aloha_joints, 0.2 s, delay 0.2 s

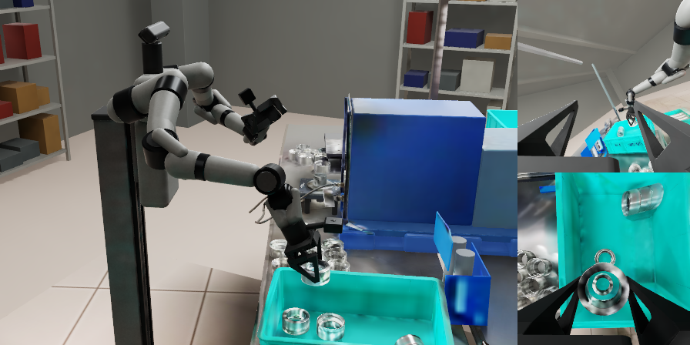R joints -24 63 -10 -81 58 57 -10, 498 -506 172, 47 -4 -88, -8 -100 0, 68. L joints -5 62 -35 -135 17 -49 -10, 327 14 429, 18 -82 55, -76 -47 -46, 88. Camera 499 -1749 869, -10 93 -34, 99 11 0
[-0.092, 1.090, -0.616, -2.360, 0.302, -0.859, -0.176, 0.98, -0.412, 1.107, -0.174, -1.418, 1.017, 0.997, -0.167, 0.76]

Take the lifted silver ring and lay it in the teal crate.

[-0.290, 0.994, -0.853, -2.128, 0.444, -0.569, -0.187, 1.00, -0.402, 1.121, -0.171, -1.424, 1.023, 0.988, -0.174, 0.55]
